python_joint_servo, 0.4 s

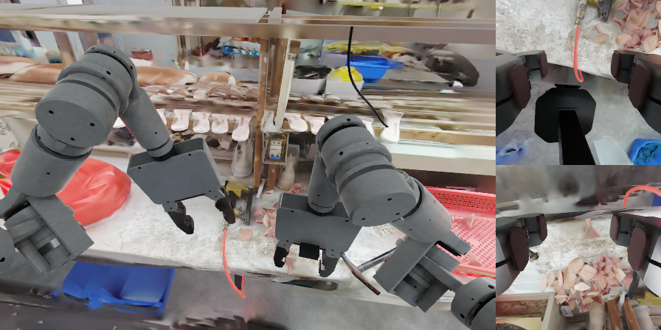R joints 162 -102 34 102 65 -134 109, 407 -147 102, 16 -5 -99, 27 96 0, 101. L joints -151 -94 144 -112 -54 122 -97, 484 103 183, 21 -19 -96, 10 -97 21, 102. Torso joints 169. Base. Camera 56 3 701, 80 0 -60, 0 -100 1
right.servo_j([2.829, -1.772, 0.599, 1.775, 1.138, -2.338, 1.900])
right.gripper.move(0.101)
left.servo_j([-2.636, -1.644, 2.508, -1.947, -0.942, 2.137, -1.694])
left.gripper.move(0.102)
torso.move(0.169)
base.move(0.000, 0.000, 0.000)

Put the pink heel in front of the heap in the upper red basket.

base.move(0.020, 0.001, 0.007)
